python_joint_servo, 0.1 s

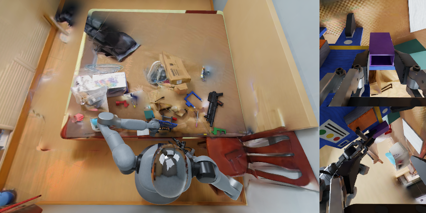R joints -92 45 -13 90 120 -21 -45, 192 -61 136, 62 78 -7, -44 27 -86, 74. L joints -2 -51 76 -119 51 -8 72, 325 90 135, 24 -1 -97, 13 99 3, 34. Camera 68 44 1454, 32 2 -95, 8 -100 1
right.servo_j([-1.603, 0.781, -0.219, 1.564, 2.098, -0.371, -0.787])
right.gripper.move(0.074)
left.servo_j([-0.033, -0.884, 1.332, -2.072, 0.894, -0.142, 1.255])
left.gripper.move(0.034)

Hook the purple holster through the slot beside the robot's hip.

right.gripper.move(0.075)
left.servo_j([-0.029, -0.888, 1.335, -2.063, 0.900, -0.142, 1.247])
left.gripper.move(0.000)
